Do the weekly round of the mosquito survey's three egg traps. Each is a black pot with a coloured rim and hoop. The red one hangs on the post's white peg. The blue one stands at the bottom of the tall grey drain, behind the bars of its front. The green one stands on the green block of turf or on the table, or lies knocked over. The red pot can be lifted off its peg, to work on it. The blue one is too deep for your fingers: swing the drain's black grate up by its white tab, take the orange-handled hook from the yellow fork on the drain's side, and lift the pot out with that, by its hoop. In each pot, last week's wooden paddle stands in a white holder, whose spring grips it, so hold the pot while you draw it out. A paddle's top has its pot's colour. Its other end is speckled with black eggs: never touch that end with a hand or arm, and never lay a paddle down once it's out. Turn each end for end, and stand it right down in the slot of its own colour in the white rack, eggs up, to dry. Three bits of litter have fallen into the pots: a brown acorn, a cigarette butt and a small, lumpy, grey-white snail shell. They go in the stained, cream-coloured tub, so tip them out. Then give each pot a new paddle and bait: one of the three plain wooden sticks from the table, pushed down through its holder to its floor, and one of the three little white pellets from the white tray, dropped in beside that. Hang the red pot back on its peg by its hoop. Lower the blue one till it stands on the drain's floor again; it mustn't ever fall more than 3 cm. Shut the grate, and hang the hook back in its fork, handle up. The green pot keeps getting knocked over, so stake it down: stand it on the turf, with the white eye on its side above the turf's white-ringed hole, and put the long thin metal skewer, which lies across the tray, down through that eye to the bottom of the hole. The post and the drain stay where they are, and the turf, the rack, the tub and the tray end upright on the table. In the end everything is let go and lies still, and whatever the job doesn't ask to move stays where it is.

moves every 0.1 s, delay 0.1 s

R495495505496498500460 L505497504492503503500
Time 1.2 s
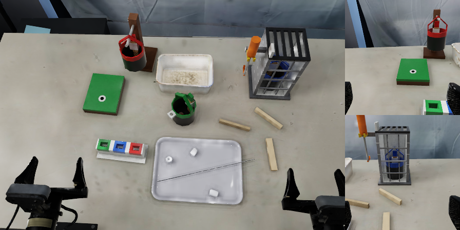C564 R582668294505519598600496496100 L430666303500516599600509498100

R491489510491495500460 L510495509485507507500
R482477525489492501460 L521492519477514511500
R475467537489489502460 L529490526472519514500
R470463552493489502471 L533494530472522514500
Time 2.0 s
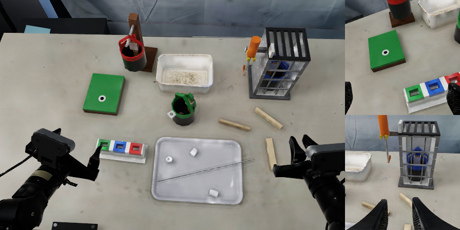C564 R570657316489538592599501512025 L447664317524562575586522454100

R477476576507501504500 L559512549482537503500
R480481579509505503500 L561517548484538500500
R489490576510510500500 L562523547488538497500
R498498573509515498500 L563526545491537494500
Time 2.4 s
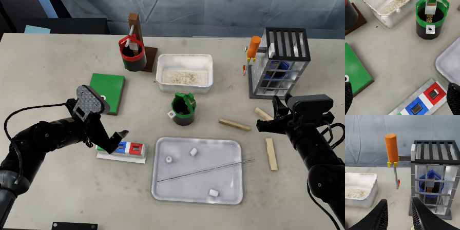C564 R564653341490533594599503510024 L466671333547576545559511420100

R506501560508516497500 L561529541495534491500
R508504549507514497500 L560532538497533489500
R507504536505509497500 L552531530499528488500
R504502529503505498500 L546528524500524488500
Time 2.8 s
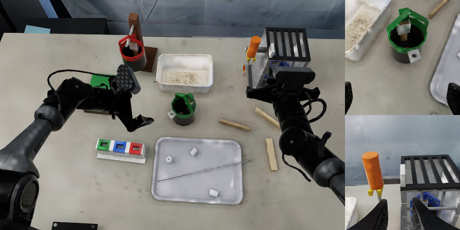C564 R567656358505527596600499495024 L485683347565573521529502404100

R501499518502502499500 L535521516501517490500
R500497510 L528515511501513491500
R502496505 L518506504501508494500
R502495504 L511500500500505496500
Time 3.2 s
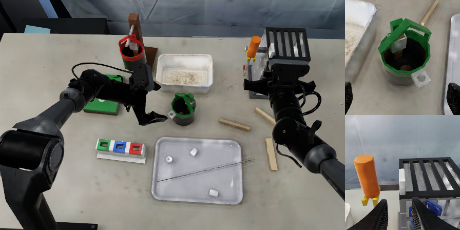C564 R566657362506527596600499494024 L493690351573567511515501401100

R502495504 L507497498500503497500
R502496504 L506496497500502497500
R502496504 L506497497499502498500
R503496503 L505498497
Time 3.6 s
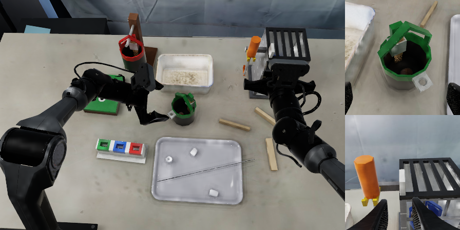C564 R566657362506527596600499494024 L494690351574567511514502401100

R502496503 L505498497
R502496503 L505498497
R502495503 L505498496
R502495503 L505498496
R502496503 L505499496
R502496503 L505499496
R502496503 L505499496
R502495503 L505498496
R502496503 L505498496
R502496503 L504499497
R502497503 L504499498
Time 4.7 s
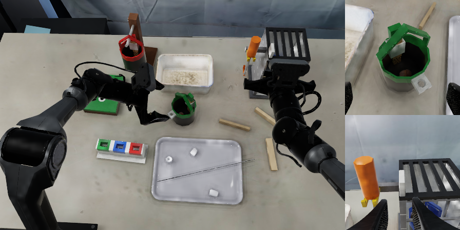C564 R566657362506527596600499494024 L494690351574566511513501401100

R502497503 L503499498
R502497503 L503499498
R502497503 L503499498
R502497502 L503499498
R502497502 L503499498
R502497502 L503499499
R502497502 L502498500
R502497502 L501498500
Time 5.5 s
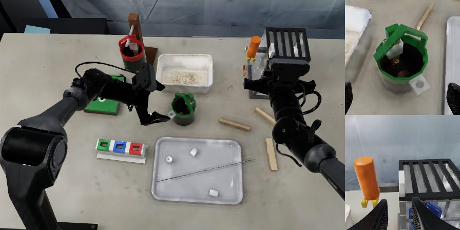C564 R566657362506527596600499494024 L495690351575566509512501401100

R501497502
R501498502
hold
hold
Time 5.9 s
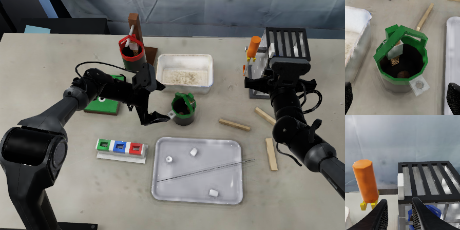C564 R567656363507526596600498493024 L495690351575566509512500401100

R500502510 L512507502500500499500
R501504520501500500500 L523514503501501499500
R501505523 L527518505
R501505521 L525518506
R500503518 L521517508
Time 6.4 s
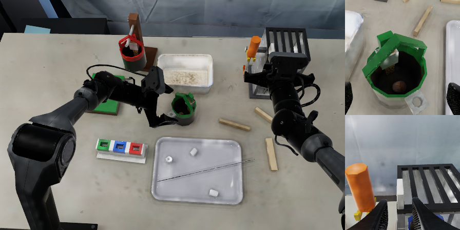C564 R567658369507525596600498493024 L503695350576565507510499401100

R500503516 L519516508
R500503515 L517515508
R500504514 L516515508
R499503509 L510510506
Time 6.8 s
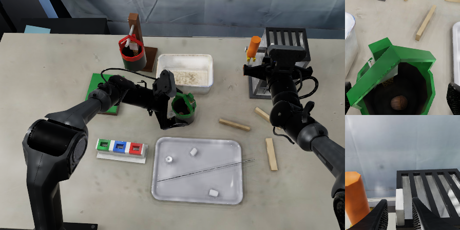C564 R568658375508524597600498493024 L510700351576565507511499401100

R499503504 L504505505
R499503501499500501495 L500501504502500500460
R499503500499500501495 L499500504502500500460
R499502499499500501495 L498500504502500500465
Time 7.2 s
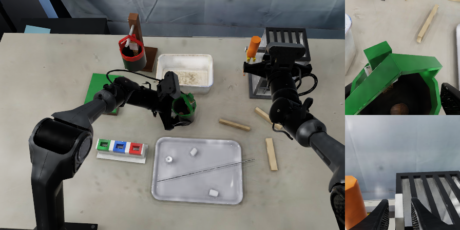C564 R568659376508524597600498493020 L511701351576565508511499401074

R499501499499500501495 L498501503502500500476
R499501499499500501495 L499501503502500500476
R499501499499500501495 L499501502501500500476
R499501499499500501495 L498501502
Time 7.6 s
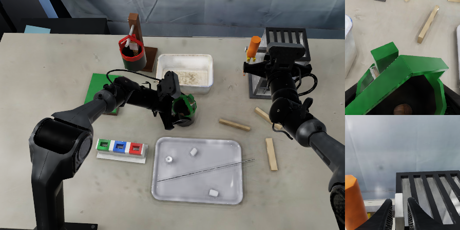C564 R568659376508524597600498493013 L511701351576565508511499401074

R499501499499500501495 L498501502
R498501499500500501495 L499501502
R499501499500500501495 L499501502
R499501500500500500495 L499501502
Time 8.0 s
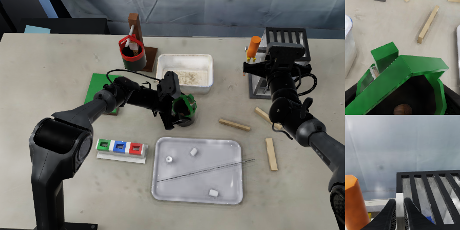C564 R568659376507525597600498493008 L511701351576565508511499401074

R499501500500500500495 L499501502
R500501499500500500495 L498501502
R499501499500500500509 L499501502
L499501502
L499501501
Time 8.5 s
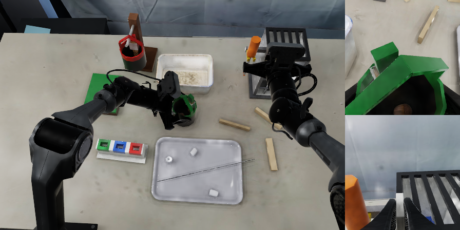C564 R568659376507525597600498493008 L511701352576564508510499401074

L499501501
L498501501
L498501501
L499501501
L499501501
L499501501
L498501501
L499501501
L499501501
L499501501
L498501501
L498501501
hold
L499501501
L499501501
L499501501
R501496500501500505500 L498485501501500501490
R501492500502499509500 L498470501
R502487499504499515500 L493458503500500506490
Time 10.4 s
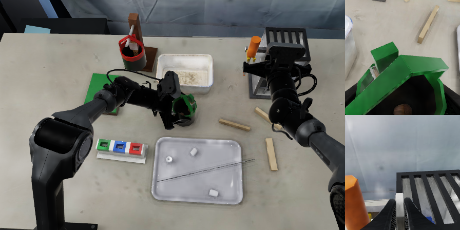C564 R568659376507524597600501492008 L511700352575566508510500401074

R504481499506499519500 L490447505500501510490
R506477499507500524500 L479445514503497516490
R509475499508500526500 L470447520505492520490
R513472499509501530500 L463448532511486521490
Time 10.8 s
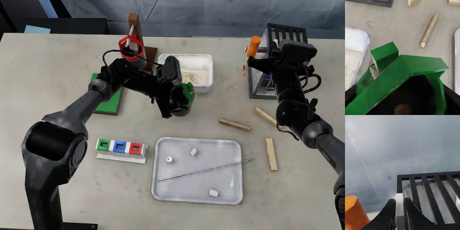C564 R569653376503517598597524493009 L507686356565576510511504401074

R516471499510502532500 L461447541516483520490
R520471499510504534500 L466446549524483515490
R523471499510504536500 L472445553529485511490
R527473499510505537500 L481442560538489508490
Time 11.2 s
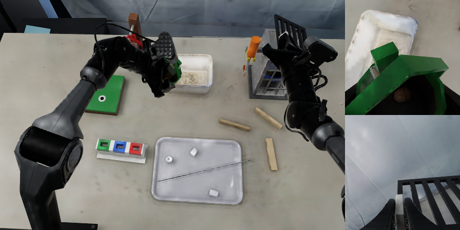C564 R574646376503506600582557494009 L496673371546582535522527406074

R530476498509506537500 L487437565544492506490
R532480498508507536500 L492435563548495506490
R534483499507508536500 L496435559550498506490
R536487499506509537500 L498444549546499507490
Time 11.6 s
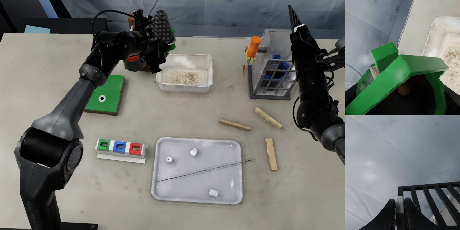C564 R581640375509498600557582496009 L493660390539564567525562426074

R538490499505509538500 L499454541542499507490
R539494499504509538500 L500467529533498506490
R538498499502510538500 L501474521528498505490
R533502499501508533500 L502478513522499504490
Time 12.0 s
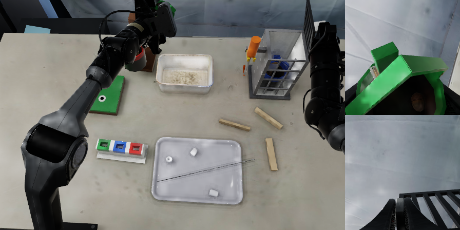C564 R594637374523496597515599500009 L493650404535533588520589459074

R528504500500507529500 L503480509519500502490
R522505500499505524500 L504482506517501501490
R518505500498504520500 L505483504516501501490
R515505501498503517500 L509488502516503500490
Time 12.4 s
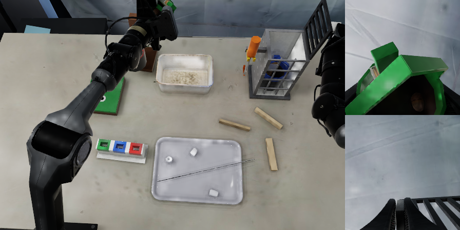C564 R601639373532502595487599502009 L493650407534521592516595473074

R513505501498503516500 L512491501517504499490
R508503501498502511500 L523504495519510497490
R504502501499500506500 L533516489521515495490
R502500501499499503500 L544528476517522493490
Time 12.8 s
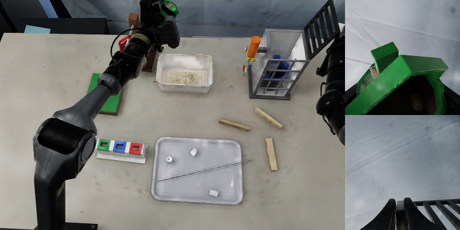C564 R604640373535506594475597502009 L497656407540506591516598486074

L549535466513527492490
L541523467516523503490
L530509473521516515490
L517493483526508523490
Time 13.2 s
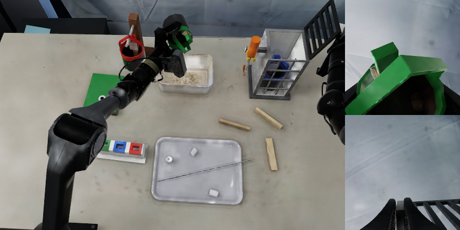C564 R604640373535507594474596503009 L509672398560499580510599495074

L510484490529502527490
R498499501 L506482494529500528490
R498499501 L504484495529498529490
R498498501 L504485495527499527490
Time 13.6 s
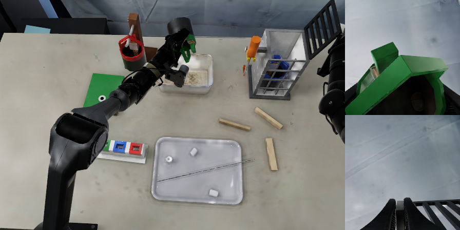C564 R605641373534508594473596502008 L510672397562496578477595523074

R498498501 L504484495525499524490
R498499501 L504484495520500518490
R498499501 L504484495517500513490
R498498501 L504484495511501507490
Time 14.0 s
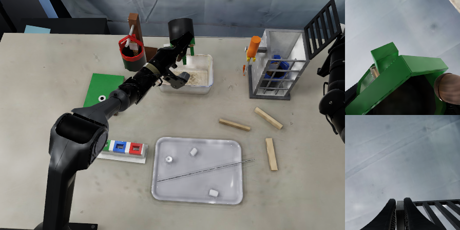C564 R605641373534508594473596501008 L510673397562495579454579541074

R498498501 L505484495508502502490
R498498501 L505484495505502499490
R498498501 L505484495504502498490
R498498501 L505484495498504489490
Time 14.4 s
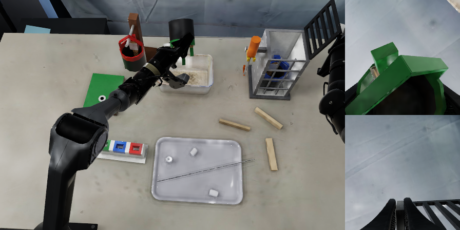C564 R605641373534508594473596501008 L509673397562495579451576543074

R498499501 L505484495491505481490
R498498501 L506483494483506470490
R498499501 L506484494478507464490
R499499501 L506484493475508461490
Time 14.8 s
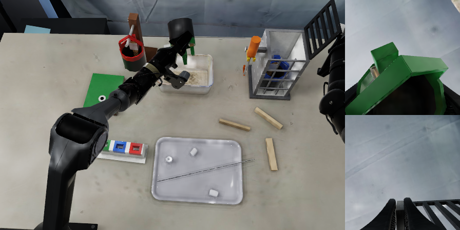C564 R605641373534508594473596501008 L510672397562496578471592528074

L506484492474508460490
L508485487473509462490
R498499501 L510486481472511465490
R498499501 L513489465469513470490
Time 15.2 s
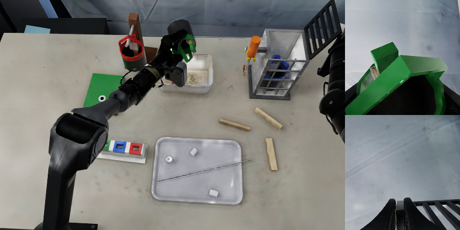C564 R605641373534508594473596501008 L511674395564499577510599493074

L515491453467515475490
L515497440464516480490
L515503433463516484490
L513508432462513488490
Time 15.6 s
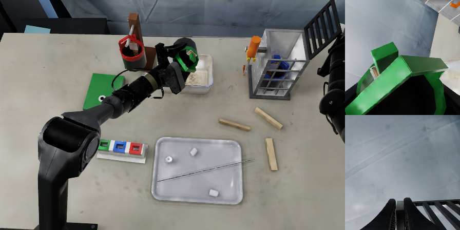C564 R605641373534508594473596501008 L513677378574516565526583450074

L511510434462511490490
L509511441462507492490
L506511447463504494490
L504514456465501497490
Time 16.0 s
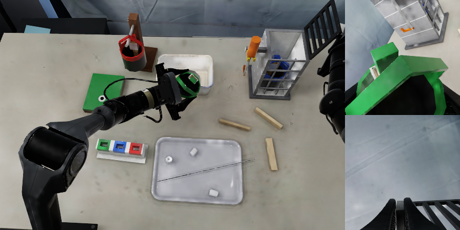C564 R605641373534508594473596501008 L514683359580536548526551418074

L502512463467499499490
L501508472472496500490
L500506478476495500490
L499503485481494500490
